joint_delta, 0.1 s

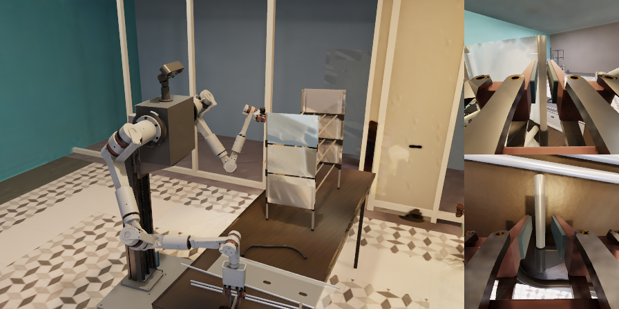R joints 134 -57 -117 -64 46 98 -90, 507 -455 16, -2 6 -100, 99 12 -2, 26. L joints 51 93 -118 -124 -82 100 26, 420 268 569, 41 -90 14, -90 -42 -5, 13. Camera 944 -1679 1114, -32 88 -34, 94 34 0

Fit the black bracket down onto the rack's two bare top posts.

R501500500499500501500474 L500500500500500500500487
